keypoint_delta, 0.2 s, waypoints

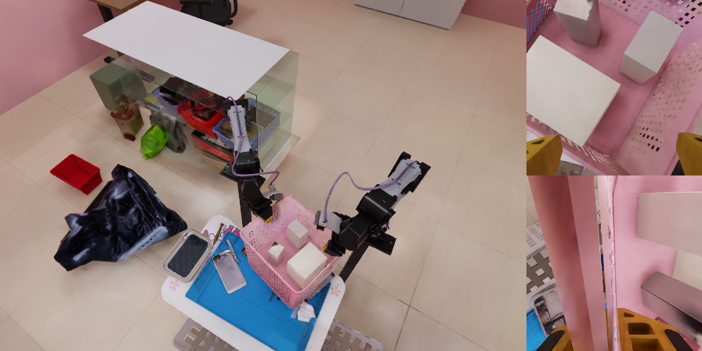R 15 1041 569, 42 75 -51, 51 -66 -55, 2. L 210 925 444, -49 86 15, 27 -2 96, 74. Camera 1182, 0 80 60, 100 0 0

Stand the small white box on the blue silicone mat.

R500515502506502507501509512 L469515511527493520487494547
